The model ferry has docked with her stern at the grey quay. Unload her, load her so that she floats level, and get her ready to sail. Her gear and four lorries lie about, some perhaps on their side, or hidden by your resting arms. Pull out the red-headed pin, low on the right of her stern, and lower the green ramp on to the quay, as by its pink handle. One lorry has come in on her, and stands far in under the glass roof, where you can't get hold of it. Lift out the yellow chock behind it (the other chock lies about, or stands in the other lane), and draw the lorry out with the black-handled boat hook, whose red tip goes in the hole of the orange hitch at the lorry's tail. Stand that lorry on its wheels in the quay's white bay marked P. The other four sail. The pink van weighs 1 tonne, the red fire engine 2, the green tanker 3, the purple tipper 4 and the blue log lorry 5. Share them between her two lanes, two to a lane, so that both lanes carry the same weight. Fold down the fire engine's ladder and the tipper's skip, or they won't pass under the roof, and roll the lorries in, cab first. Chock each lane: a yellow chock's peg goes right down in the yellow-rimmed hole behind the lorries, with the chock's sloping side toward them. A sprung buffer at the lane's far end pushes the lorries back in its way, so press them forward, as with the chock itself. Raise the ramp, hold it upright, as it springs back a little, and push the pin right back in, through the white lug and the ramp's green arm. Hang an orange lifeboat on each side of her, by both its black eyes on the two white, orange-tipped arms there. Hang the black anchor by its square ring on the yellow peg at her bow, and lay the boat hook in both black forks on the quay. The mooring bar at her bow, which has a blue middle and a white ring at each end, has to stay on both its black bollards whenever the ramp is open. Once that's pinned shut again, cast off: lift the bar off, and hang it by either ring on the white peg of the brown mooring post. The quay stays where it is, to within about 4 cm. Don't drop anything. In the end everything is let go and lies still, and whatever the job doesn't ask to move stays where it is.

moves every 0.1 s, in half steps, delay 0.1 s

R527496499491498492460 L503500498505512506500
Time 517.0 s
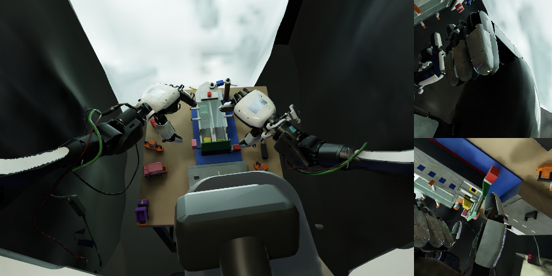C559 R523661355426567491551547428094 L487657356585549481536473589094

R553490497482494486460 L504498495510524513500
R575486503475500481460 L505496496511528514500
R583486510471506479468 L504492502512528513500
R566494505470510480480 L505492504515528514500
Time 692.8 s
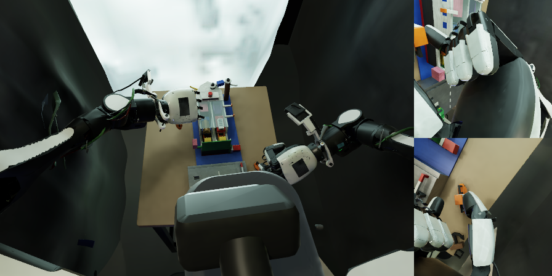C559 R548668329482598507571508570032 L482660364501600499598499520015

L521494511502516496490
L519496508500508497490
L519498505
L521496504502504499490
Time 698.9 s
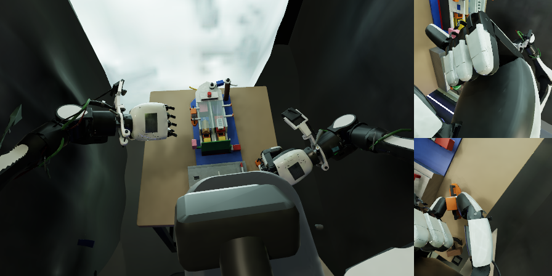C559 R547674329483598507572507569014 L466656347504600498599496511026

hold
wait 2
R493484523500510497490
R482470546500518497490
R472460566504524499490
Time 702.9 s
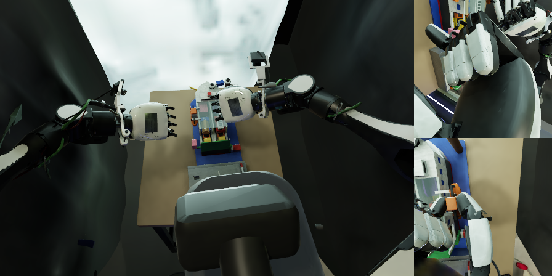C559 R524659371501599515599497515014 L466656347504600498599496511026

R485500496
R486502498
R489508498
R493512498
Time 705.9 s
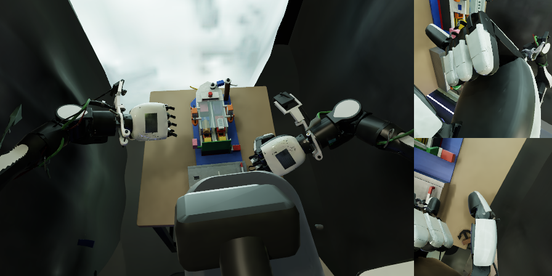C559 R544661331498600507581497558048 L466656347504600498599496511026

R544522432493482498500
R534516452493488498500
R533518455495488496500
R535522446496484498500
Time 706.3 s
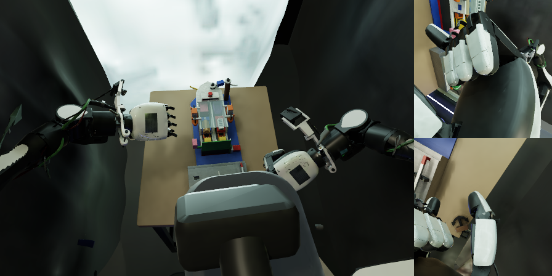C559 R550665321498600505574498568048 L466656347504600498599496511026

R540526437492482496500
R534518452494488495500
R527516462495490496500
R522514466497490500500
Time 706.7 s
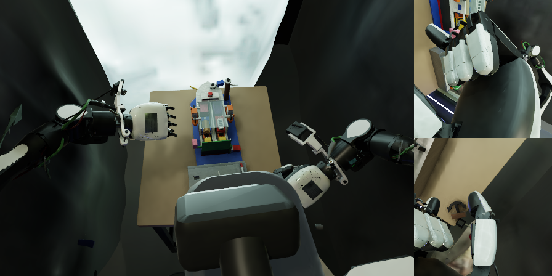C559 R555669312499600502567499575048 L466656347504600498599496511026

R522516466496492498500
R518512471496494498500
R515508476496494498500
R511506482
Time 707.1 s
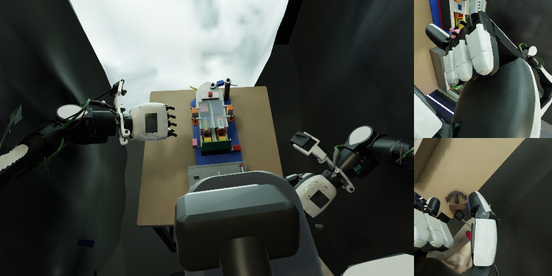C559 R558671307499600501562499578048 L466656347504600498599496511026

R509506486499496498500
R509506486
R509506486500496500500
R511506484497496500500
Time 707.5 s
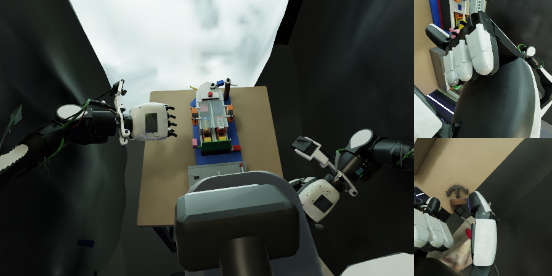C559 R560673304500600501560500580048 L466656347504600498599496511026

R507504490
R502500496
hold
hold
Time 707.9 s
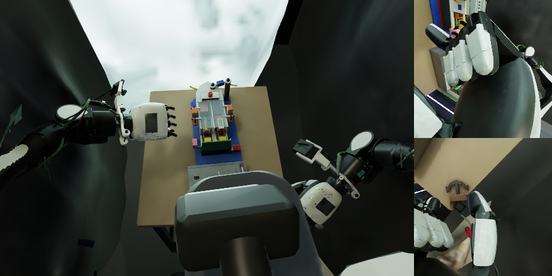C559 R561673302500600500559500581048 L466656347504600498599496511026

hold
R500522497
R501544494500504500500
R502554493
R502552493
R502540496
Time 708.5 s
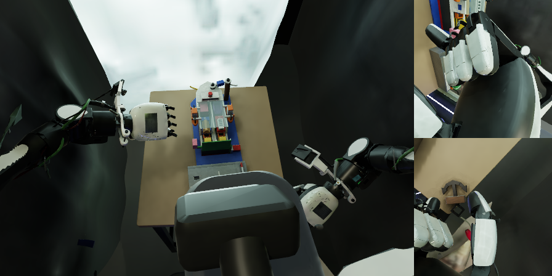C559 R561680302500600500560500580048 L466656347504600498599496511026

R500530497
R499518498
R499508498
R497504500500500500460
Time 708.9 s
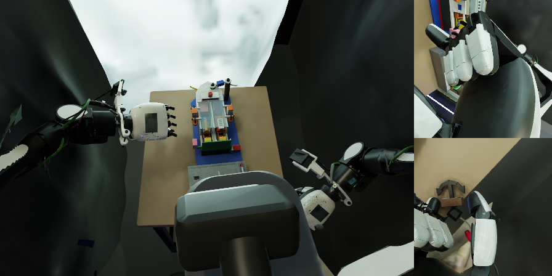C559 R561684302500600499560501580048 L466656347504600498599496511026

R497504500500500500460
R498504501500500500462
R500502500500500500472
R500502500500500500472
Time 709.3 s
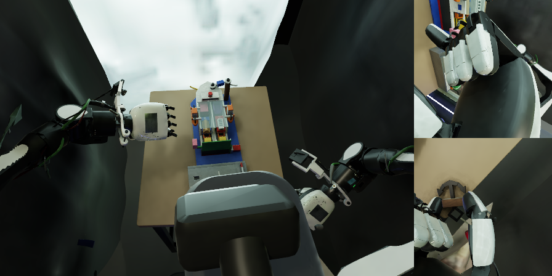C559 R561684302499600499560501580032 L466656347504600498599496511026

R500502500500500500472
R500488500
R500474500
R502462499
R501454502
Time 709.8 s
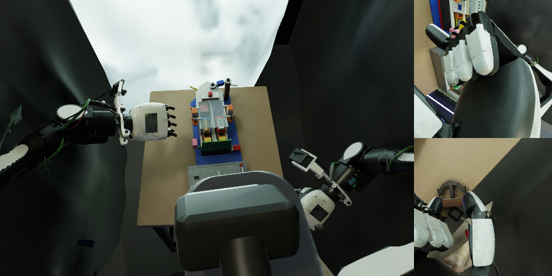C559 R561682301501600499560500580032 L466656347504600498599496511026

R501468502
R502482503
R503492500
R503494500
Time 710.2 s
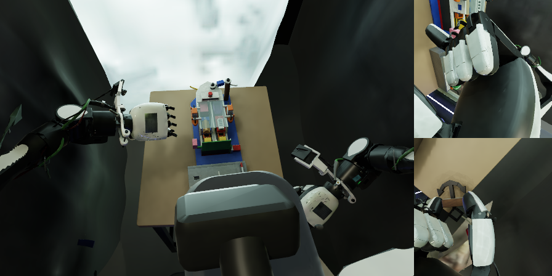C559 R561678301500600499560501580032 L466656347504600498599496511026

R500496500
R500496500
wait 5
R482482509504512499490
R463462518506526498490
R448452524509536498490
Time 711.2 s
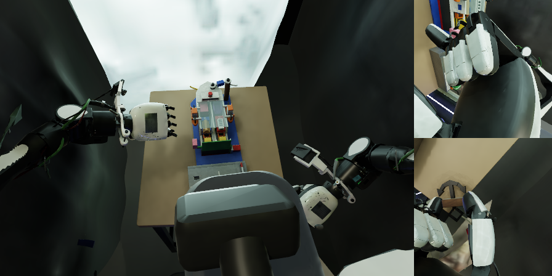C559 R560677302502600500564499577032 L466656347504600498599496511026

R447454525512538499490
R447460525512538499490
R447466523509540498490
R445470524507540500490
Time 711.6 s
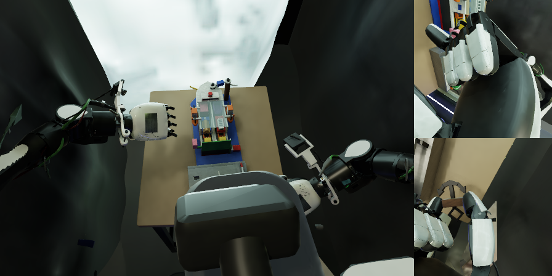C559 R549669308505600504584494554032 L466656347504600498599496511026

R445474524507538500490
R444480525506538501490
R443482524507538502490
R440486523505538504490
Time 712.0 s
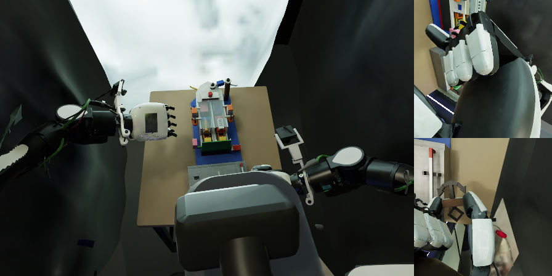C559 R540665313508600506596491528032 L466656347504600498599496511026

R437490520502538503490
R435494520502538506490
R430494520503536508490
R432504516498536507490
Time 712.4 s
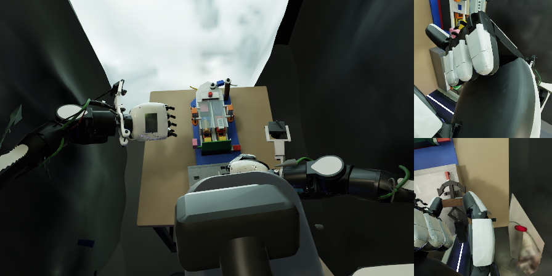C559 R531663318507600505600493503032 L466656347504600498599496511026

R430508518499534508490
R429516516499534508490
R432516516503528508490
R449516506499518506490
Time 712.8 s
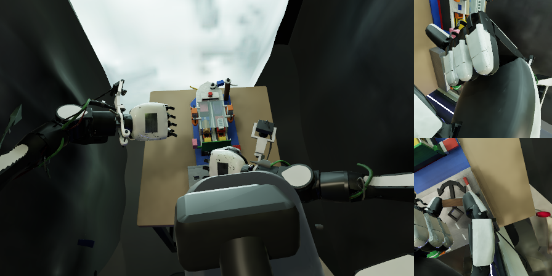C559 R521665322503600503597497477032 L466656347504600498599496511026

R462520503498514504490
R472522503498514504490
R478522507500512503490
R481522502498508501490
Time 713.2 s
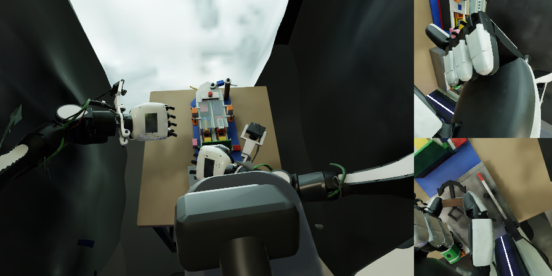C559 R515668324500600503594501466032 L466656347504600498599496511026

R486514501
R492514499
R496516498
R500520500
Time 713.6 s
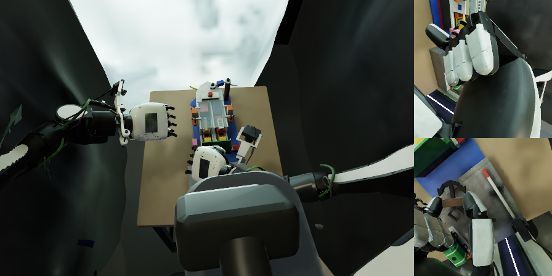C559 R512670324499600502593501463032 L466656347504600498599496511026

R500520500
R502516499
R502510499
R500506500
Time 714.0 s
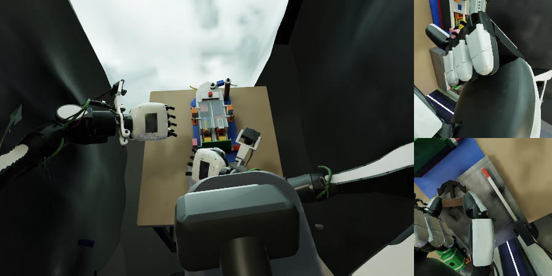C559 R512673324500600502593501463032 L466656347504600498599496511026

hold
hold
hold
hold
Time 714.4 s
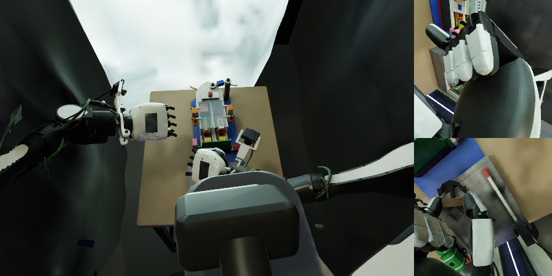C559 R512673324500600502593501463032 L466656347504600498599496511026

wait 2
R501502502499502498521
R500500500500502500521
R503472500498502501517
R507446500499502498510
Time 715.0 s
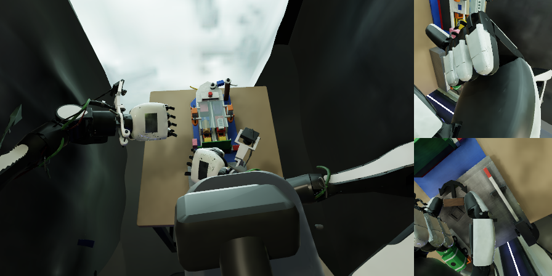C559 R512673324500600502593501463039 L466656347504600498599496511026

R532442509500500500507 L518502491503506500524
R553452517500496500506 L538504484506512501524
R571470521498498497505 L544506479504516499519
R579474525 L555508473504518499512
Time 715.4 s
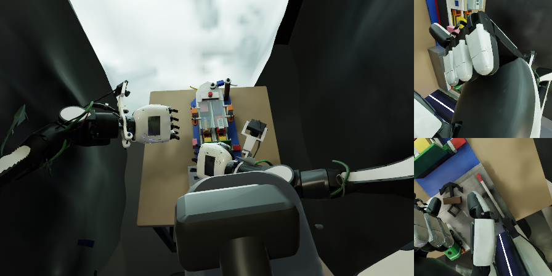C559 R519665325502600499594498466044 L470656346504600501600496505043

R581476527 L564508472506520501508
R585478526 L571510468507522500506
R562484518 L551506479504516499505
R563484520 L549508478503516500500
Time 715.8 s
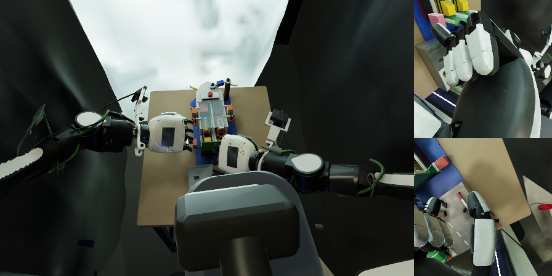C559 R532661329502600500594498465044 L481657341504600505600496492047

R569484518500504500500 L556508475507518500500
R581482521501504502500 L568508471507522500500
R562486518503506500500 L552508473502516499500
R562486518504508502500 L553506477504516499500
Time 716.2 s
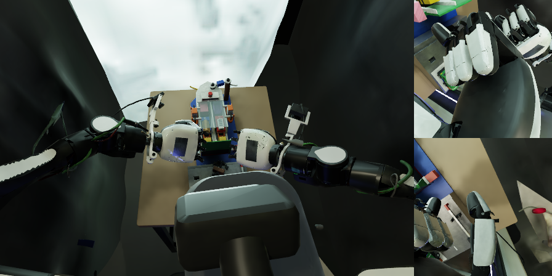C559 R541659332501600500594499466044 L489659337504600508598498482047

R566486515504506502500 L557506476507518500500
R572486516502506503500 L562506473507520500500
R562490516501506502500 L553504475504516499500
R537492509 L545504481504514499500
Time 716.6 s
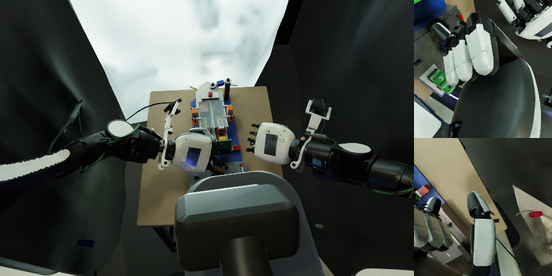C559 R554657335500600501593500463044 L499660332504599512596499471047

R512496503 L541502484504512499500
L536502485504512499500
L535500486502510499500
L527500489502508499500
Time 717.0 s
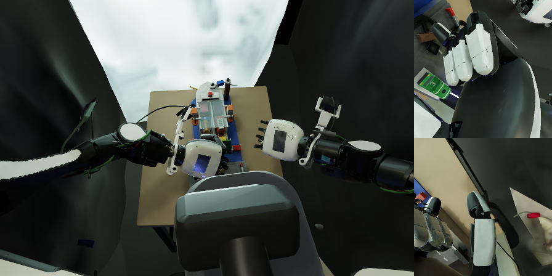C559 R556656336500600502592500462044 L504661330505599514594500465047

L522500493502506499500
L520500493503506500500
L520500493503506500500
L520500493502506499500
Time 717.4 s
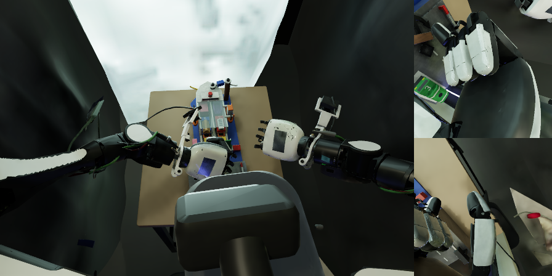C559 R556656336500600502593500462044 L508661329505599516592501461047

L518500494
L512500496
L506498498
hold
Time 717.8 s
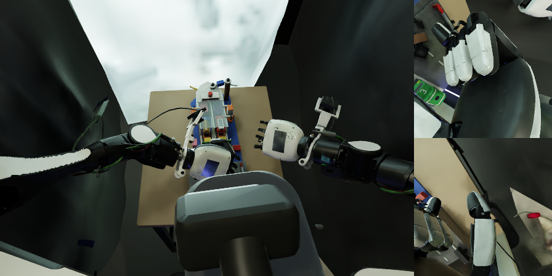C559 R556656336500600502593500462044 L510661328506599515591501459047

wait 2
L507512490502498499500
L512528476502494499500
L510544467498494501500
L510548470
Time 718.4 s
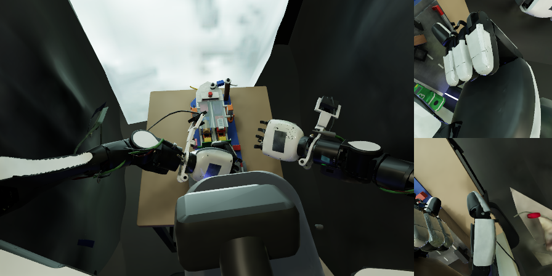C559 R556656335500600502593500462044 L511664327507598518593501462047

L505544484
L502540493
L499532498498498501500
L500528500
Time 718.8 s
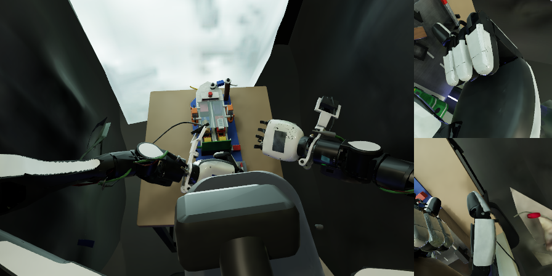C559 R556656335500600502593500462044 L512671324507598517593500462047

L499518498
L500510500
L500508500498500501460
L500506500498500501460
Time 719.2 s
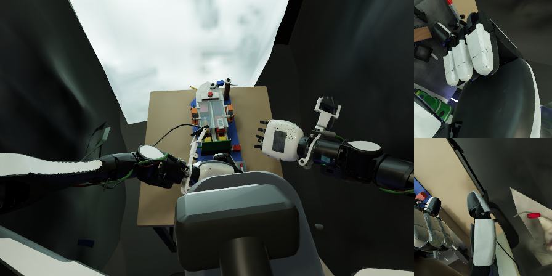C559 R556656335500600502593500462044 L512673324507598518593500463040

L500506497498500501463
L500504497498500501471
L500504497498500501471
L500504497498500501471
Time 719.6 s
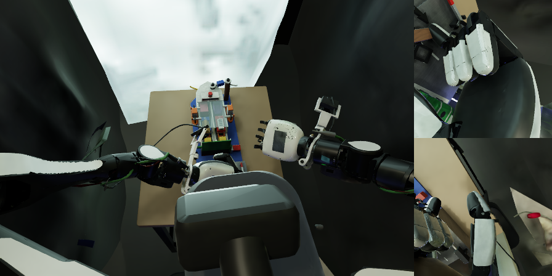C559 R556656335500600502593500462044 L512673324506598517593501463033

L500488497
L500474497
L500460500
L501452504
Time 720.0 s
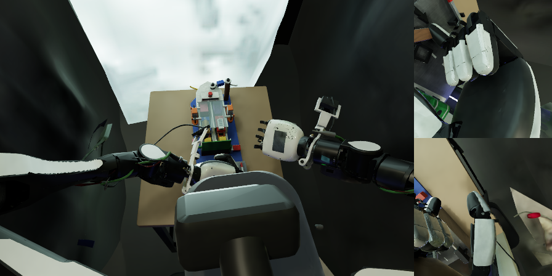C559 R556656335500600502593500462044 L512671322505599515593501463033

L499462508
L498478507
L496490505
L498492504
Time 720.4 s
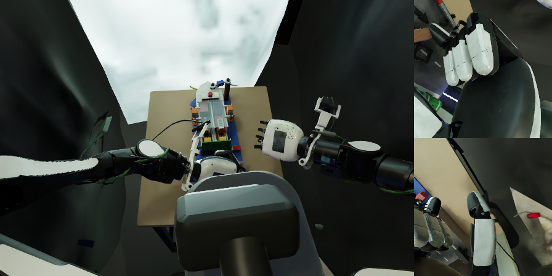C559 R556656335500600502593500462044 L512667323505599516593501463033

L498492504
L498492504
L500494503
hold
hold
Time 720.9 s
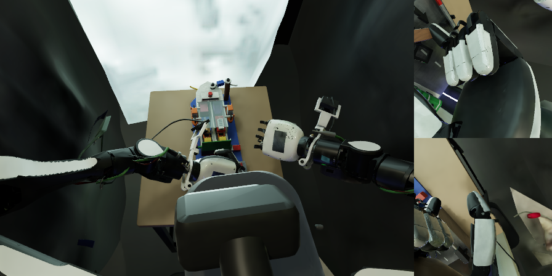C559 R556656335500600502593500462044 L512667323505599516593501463033

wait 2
L483480510495490496490
L465460524490482493490
L447442543487474490490
L439436552485468486490
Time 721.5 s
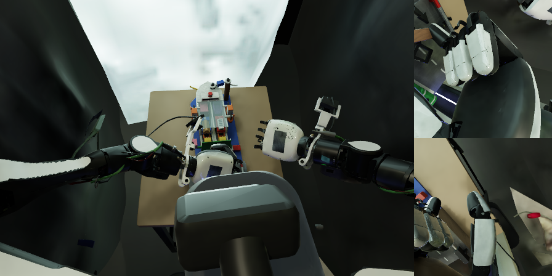C559 R556656335500600502593500462044 L509662325508599510595495469033

L436438558483466488490
L439444559482468489490
L446450558482470486490
L449456559482470486490
